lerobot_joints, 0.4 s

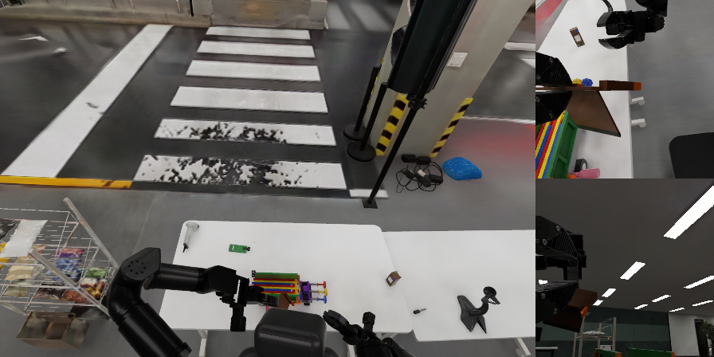R joints 6 -57 42 -79 -107 28 82, 267 -218 214, 47 79 39, 15 37 -92, 25. L joints -117 48 -142 -130 -29 -9 -8, 298 2 263, 3 -69 -72, 20 71 -68, 5. Camera -95 78 1398, 69 -4 -72, -2 -100 3
{"right_j1.pos": 6.3, "right_j2.pos": -56.8, "right_j3.pos": 41.9, "right_j4.pos": -79.3, "right_j5.pos": -106.8, "right_j6.pos": 27.9, "right_j7.pos": 82.0, "right_grip.pos": 24, "left_j1.pos": -117.3, "left_j2.pos": 48.1, "left_j3.pos": -142.1, "left_j4.pos": -130.3, "left_j5.pos": -29.1, "left_j6.pos": -8.6, "left_j7.pos": -8.3, "left_grip.pos": 4}

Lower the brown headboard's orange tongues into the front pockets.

{"right_j1.pos": 6.4, "right_j2.pos": -56.8, "right_j3.pos": 41.9, "right_j4.pos": -79.3, "right_j5.pos": -106.8, "right_j6.pos": 27.9, "right_j7.pos": 82.0, "right_grip.pos": 25, "left_j1.pos": -115.5, "left_j2.pos": 33.2, "left_j3.pos": -133.0, "left_j4.pos": -138.5, "left_j5.pos": -20.8, "left_j6.pos": 15.5, "left_j7.pos": -30.1, "left_grip.pos": 0}
